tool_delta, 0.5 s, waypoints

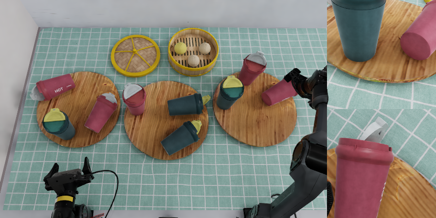R 498 828 428, 26 90 35, 61 13 -78, 99. L -328 865 164, -14 40 91, 98 -7 18, 100. Camera 969, -1 92 39, 100 1 0

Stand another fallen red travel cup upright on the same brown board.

R495483517509473515501 L500500500
